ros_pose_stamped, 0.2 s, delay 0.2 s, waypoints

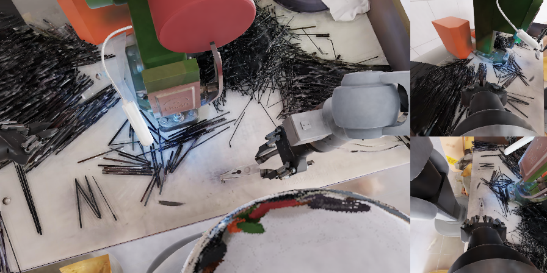R 235 -121 59, -2 42 -91, 100 4 0, 43. L 419 270 74, 38 -54 -75, -83 -56 -2, 14. Camera 89 37 943, 26 -7 -96, -26 -97 0
right_pose: {position: {x: 0.2345, y: -0.1213, z: 0.0585}, orientation: {x: -0.678, y: -0.703, z: -0.148, w: 0.156}}
right_gripper: {position: 0.0428}
left_pose: {position: {x: 0.4188, y: 0.2702, z: 0.0743}, orientation: {x: 0.823, y: -0.443, z: 0.316, w: 0.160}}
left_gripper: {position: 0.0145}

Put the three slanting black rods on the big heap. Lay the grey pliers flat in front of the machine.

right_pose: {position: {x: 0.2318, y: -0.0740, z: 0.0485}, orientation: {x: -0.666, y: -0.714, z: -0.148, w: 0.159}}
right_gripper: {position: 0.0355}
left_pose: {position: {x: 0.4556, y: 0.2913, z: 0.0543}, orientation: {x: 0.822, y: -0.441, z: 0.320, w: 0.166}}
left_gripper: {position: 0.0072}
